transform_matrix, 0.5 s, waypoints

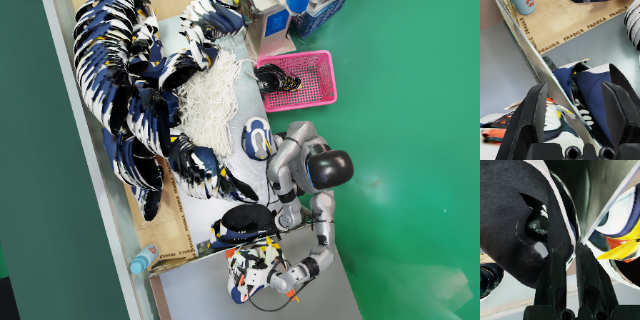R 229 201 142, 56 26 -79, -10 96 25, 8. L 353 255 281, 71 -42 -56, -50 -86 1, 44. Camera 263 -59 1322, -1 -4 -100, -96 28 0
right matrix: -0.825 -0.097 0.556 0.229 0.064 0.963 0.263 0.201 -0.561 0.253 -0.788 0.142; gripper: 0.008
left matrix: 0.490 -0.503 0.712 0.353 -0.272 -0.864 -0.423 0.255 0.828 0.014 -0.561 0.281; gripper: 0.044

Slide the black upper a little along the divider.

right matrix: -0.804 -0.117 0.583 0.233 0.036 0.969 0.243 0.203 -0.593 0.216 -0.775 0.132; gripper: 0.000
left matrix: 0.490 -0.504 0.711 0.353 -0.273 -0.864 -0.424 0.255 0.828 0.013 -0.561 0.281
